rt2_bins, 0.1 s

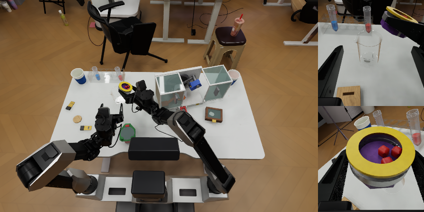R 437 143 175, 68 73 -4, 67 -64 -39, 72. L 322 196 196, 100 3 -9, 3 -100 0, 85. Camera -93 -26 896, 51 -1 -86, 0 -100 1

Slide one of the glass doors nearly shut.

0 135 139 127 145 142 128 105 128 128 128 128 128 128 21
